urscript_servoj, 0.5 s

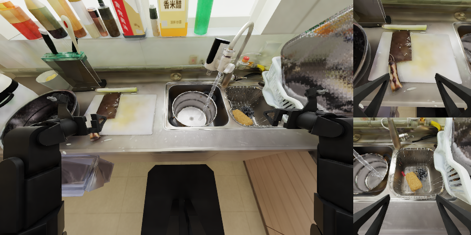R joints 14 29 -28 -122 -39 5 71, 437 -400 305, 72 0 -69, -1 -100 -1, 99. L joints -16 -28 26 128 37 0 -74, 421 377 308, 70 1 -71, 2 -100 1, 99. Torso joints 65. Base. Camera 219 24 661, 50 1 -86, -1 -100 -1
servoj([0.2522, 0.5018, -0.4950, -2.1303, -0.6853, 0.0876, 1.2366]) # right
rq_move(2) # right
servoj([-0.2830, -0.4814, 0.4585, 2.2264, 0.6521, -0.0078, -1.2872]) # left
rq_move(2) # left
set_torso([0.065])
set_base([0.000, 0.000, 0.0000])

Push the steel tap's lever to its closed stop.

servoj([0.2522, 0.5235, -0.4950, -2.1493, -0.7006, 0.0614, 1.2614]) # right
servoj([-0.2823, -0.5030, 0.4585, 2.2457, 0.6695, 0.0162, -1.3137]) # left
set_torso([0.072])
